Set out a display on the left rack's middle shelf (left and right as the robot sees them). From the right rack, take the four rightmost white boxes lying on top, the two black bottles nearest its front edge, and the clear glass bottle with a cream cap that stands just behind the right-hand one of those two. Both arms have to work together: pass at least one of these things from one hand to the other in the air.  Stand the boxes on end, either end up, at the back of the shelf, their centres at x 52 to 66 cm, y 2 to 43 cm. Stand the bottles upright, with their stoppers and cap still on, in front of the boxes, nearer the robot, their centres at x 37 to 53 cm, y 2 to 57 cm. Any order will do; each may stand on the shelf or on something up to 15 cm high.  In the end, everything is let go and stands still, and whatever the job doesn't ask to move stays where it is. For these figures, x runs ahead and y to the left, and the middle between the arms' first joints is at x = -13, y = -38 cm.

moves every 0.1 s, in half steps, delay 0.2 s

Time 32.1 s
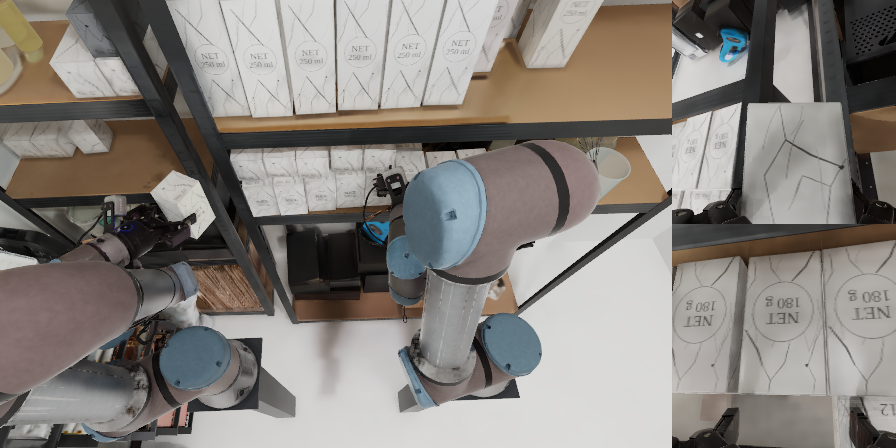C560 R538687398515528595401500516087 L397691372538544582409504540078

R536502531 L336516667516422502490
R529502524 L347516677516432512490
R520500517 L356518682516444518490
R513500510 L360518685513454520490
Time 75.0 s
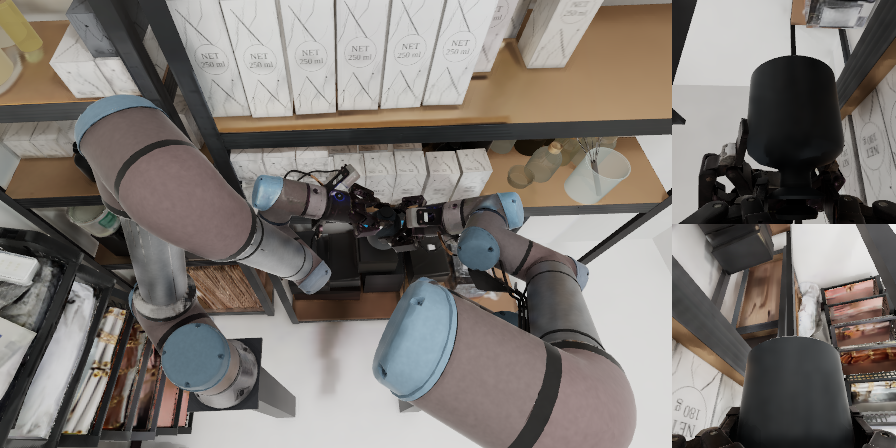C560 R520710367422558523472500404082 L525697367590543507493500600046

R525482493
R548466486
R580452489500506498500
R606444490501512496500
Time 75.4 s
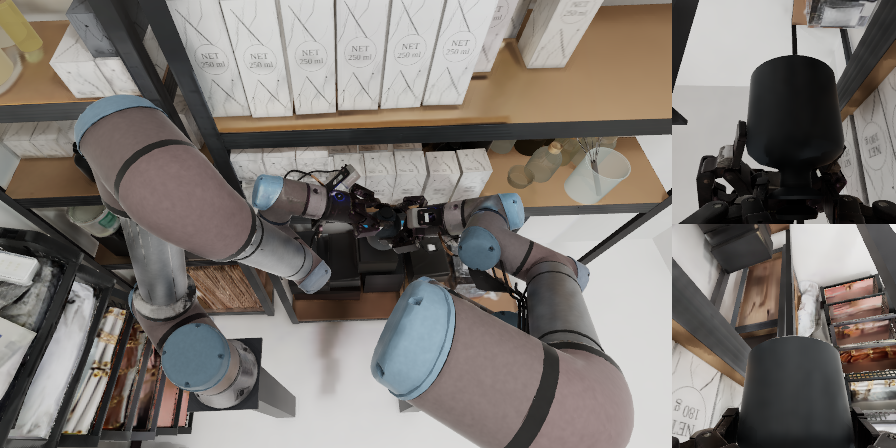C560 R520710367421557523472500404087 L525697367590543506494500600046

R627462515501532490500 L474498500500496500490
R640484537502548482500 L448496499500492500490
R667502563499570476500 L397494498500486500490
R691516583496586469500 L355490496500480498490
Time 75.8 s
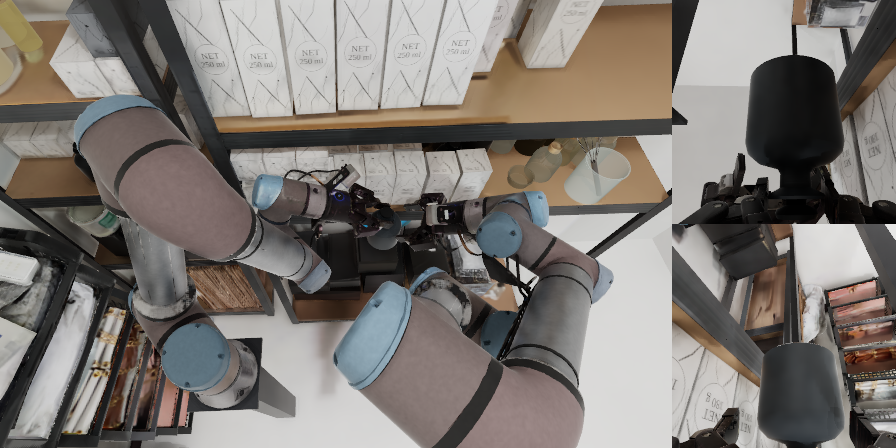C560 R532705367424559527467500406087 L525697367590543506493500600046

R711522592492596469500 L317488495500474498490
R725522594492602471500 L289486493500470498490
R730520586493606475500 L275486493500466500490
R732516578497608479500 L269486492500464500490
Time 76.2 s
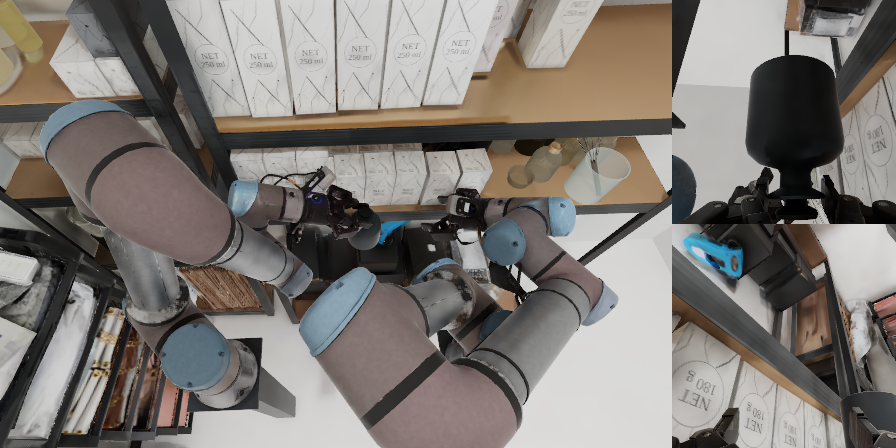C560 R553706376443567548439505421087 L509696367590543512486500599046

R723512565500604486500 L267486492500462500490
R715510554506602489500 L267486492500460500490
R691506546511592493500 L267486494500456500490
R672504542517586496500 L269486494500454500490
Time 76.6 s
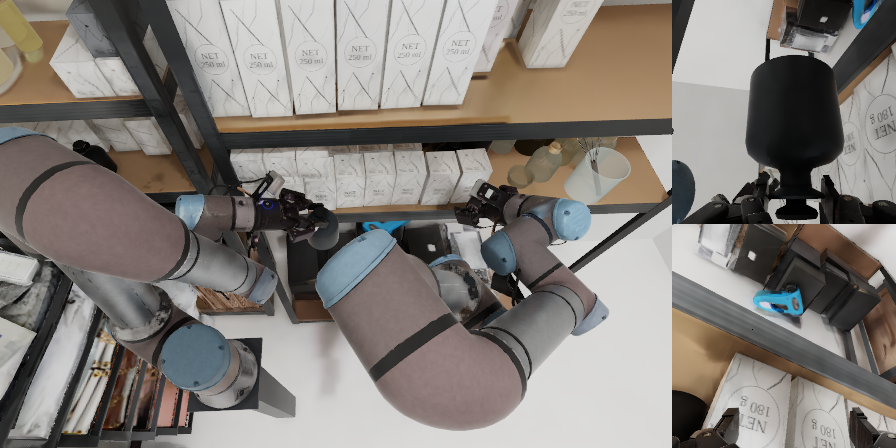C560 R581709386475572564412510454087 L482694367587542525472500596046

R648500542520578499500 L268488496500450500490
R629498544524572501500 L268488498500446500490
R617496548528568504500 L268486502500436500490
R608496551532564504500 L267486506500426500490
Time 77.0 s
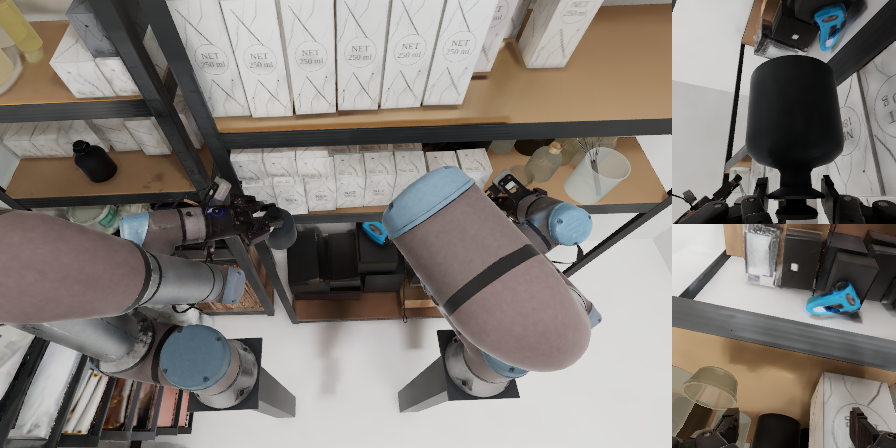C560 R602709391502569572402514489087 L454693367580543541454500589046

R609494559538566503500 L265486520500412500490
R614492568544570504500 L266486530500398500490
R611490574548570503500 L269488551500394500490
R608490577552570503500 L271488567502394500490
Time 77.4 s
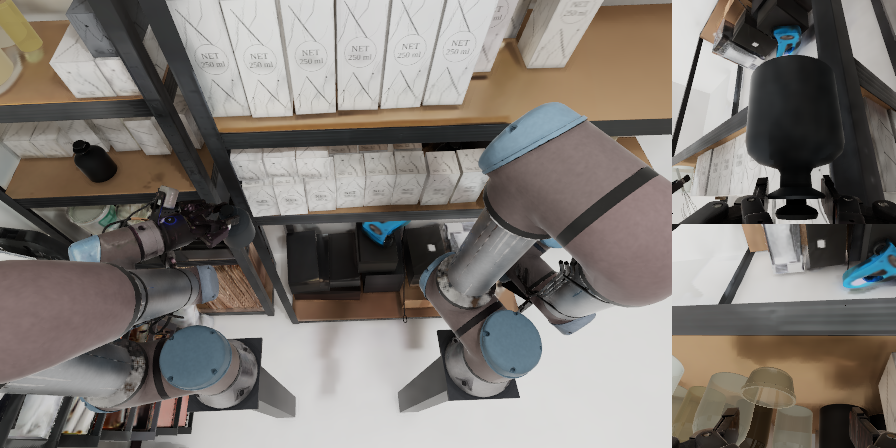C560 R616709397522560577402512518087 L426691369565543563430500572046

R586492566546556502500 L278488587502400498490
R567494554538544501500 L282486601502404498490
R543496538528530500500 L290488615502410498490
R527496526520520501500 L297490626502416500490
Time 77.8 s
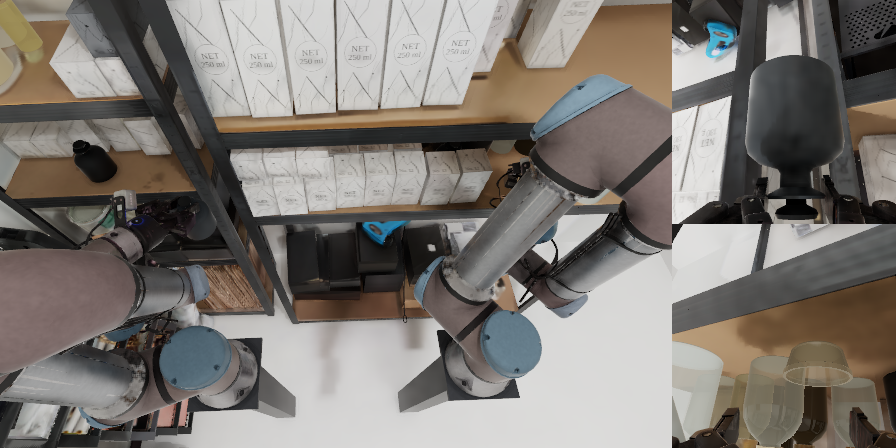C560 R629708406543546578411506546087 L399690377532543584407500536046

R516498516512512500500 L306492635502422500490
R509498509508506499500 L313494642502428500490
R503498505 L324500651502436500490
L333504659502444500490
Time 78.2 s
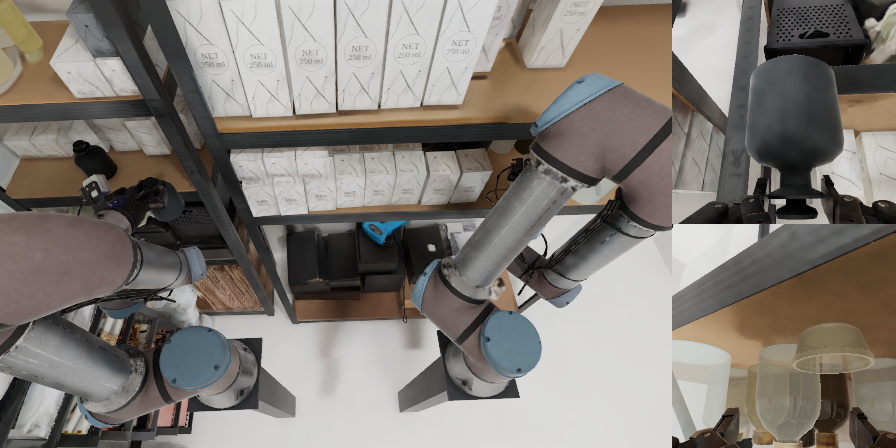C560 R634708410551539577417501555087 L374689391501543590400500501046

L353512659500458500490
L373518658500470500490
L398520637500480500490
L417522616500486500490
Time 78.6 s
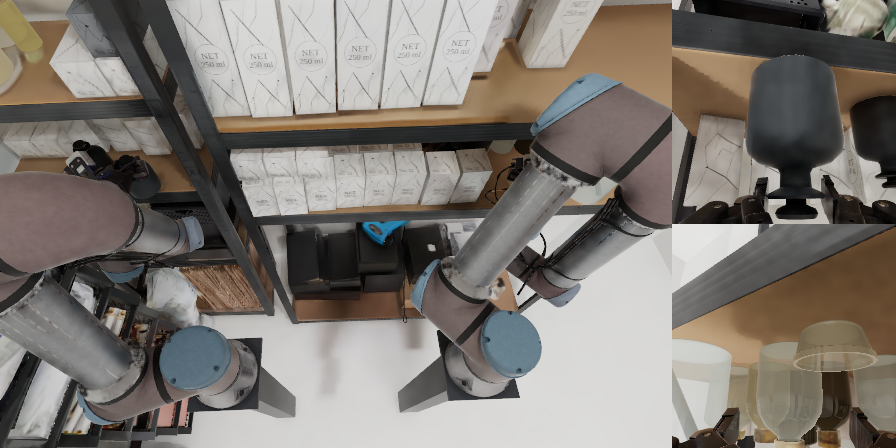C560 R634708410552537577417500556087 L354690410479543588403500477046

L440524583500490500490
L460528557500494500490
L475528533
L485526518
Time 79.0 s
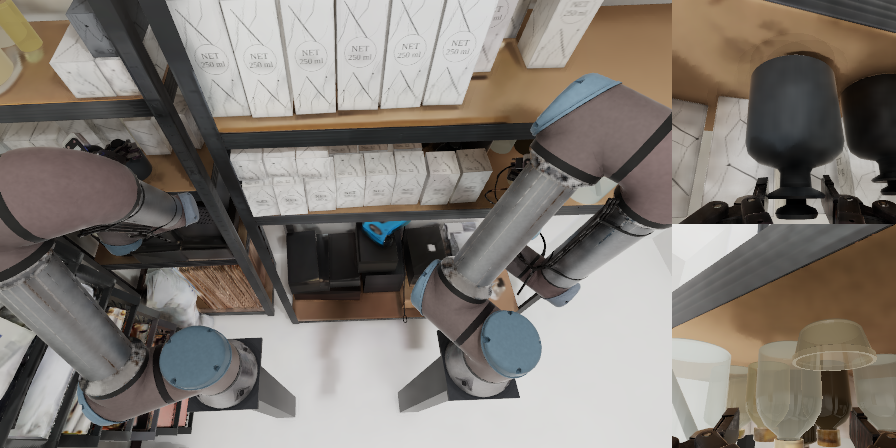C560 R634708410552537577417500556087 L344692424474543587404500471046

L493516509
L495510503
L498504502
hold
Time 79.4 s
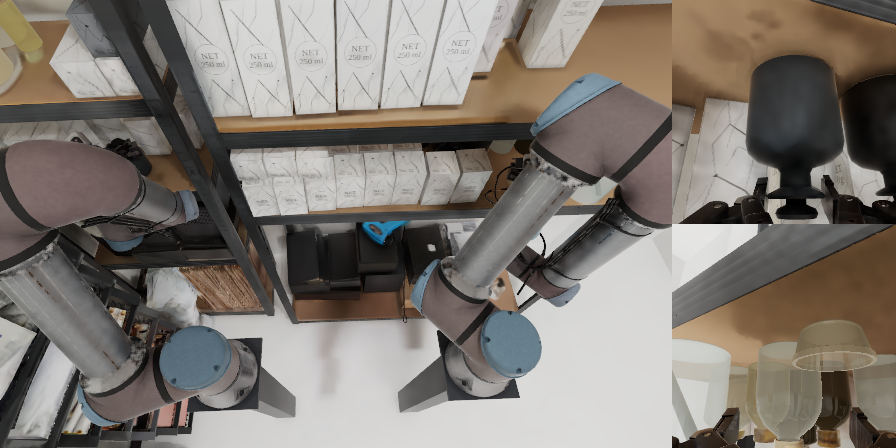C560 R634708410552537577417500556087 L342695428473543586405500470046

hold
hold
R512508516 L500500500500498500526
R526514532 L500500498500498500526
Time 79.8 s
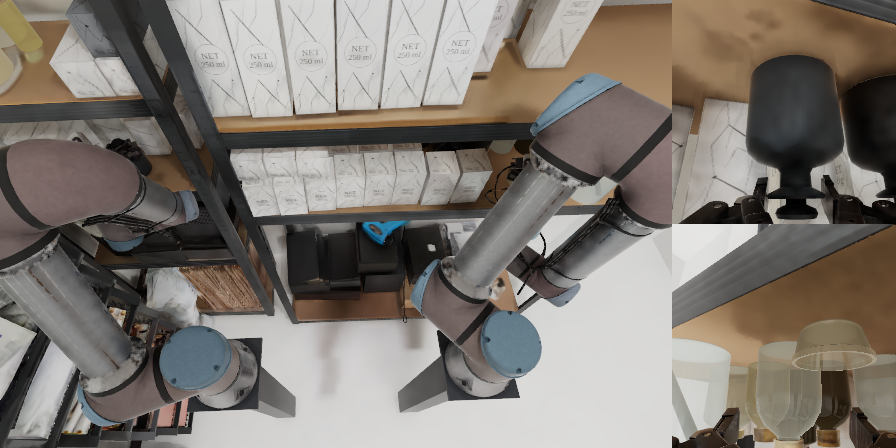C560 R634708410552537577417500556087 L341696428473543586405500470046

R539524552 L500500498500500500526
R548530565 L502500498500500500526
R547532569 L511488475500500500518
R545534567 L519476450
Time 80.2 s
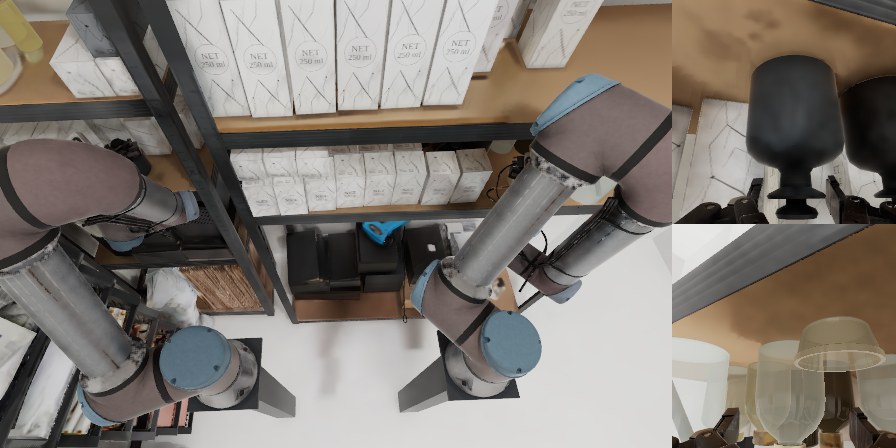C560 R636709413552537577417500556087 L341696428472543586405500469061

R540530560 L548468418500500500516
R535528553 L572464391502502498516
R527522540 L614476374502502498516
R518516529 L648488363503504496516
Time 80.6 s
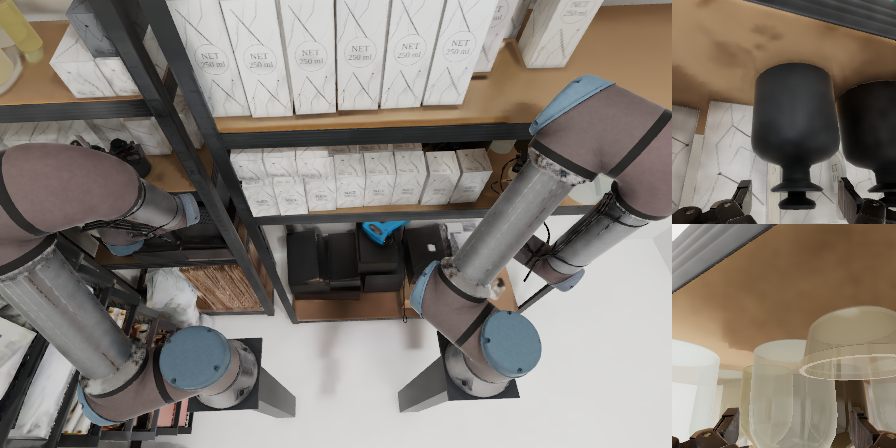C560 R642712421552537577417500556087 L344694423472543586405500469072

R512512518500500502473 L674500362503516494500
R507508511500500502473 L688508364503528492500
R503504506500500502473 L697514374506550489500
R500504502 L704518381506568485500
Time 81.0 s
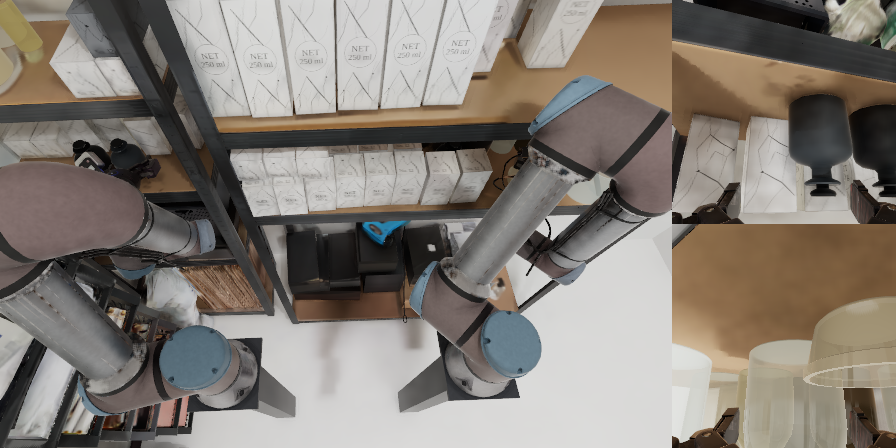C560 R645714425552537577417500556087 L360692407475542587404501472087

R498502500500500500481 L711522388504588482500
R498502500498500500481 L717524392503602480500
R500476502498500500481 L719524391500610484500
R501450504 L719524389500616486500
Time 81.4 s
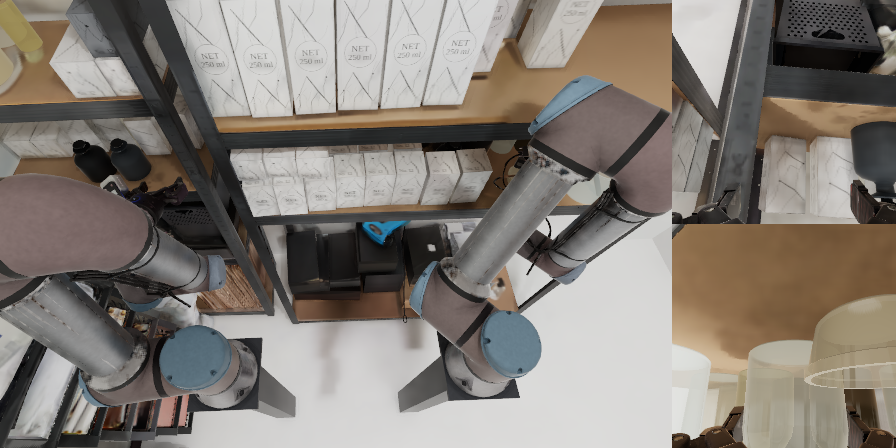C560 R645714425552537577417500556079 L384694393500541591400507497087

R501428506 L718522385497618490500
R501416508500496500490 L714522382497620494500
R486430500500478500490 L715520386498618498500
R473448492500462500490 L715518392500616500500
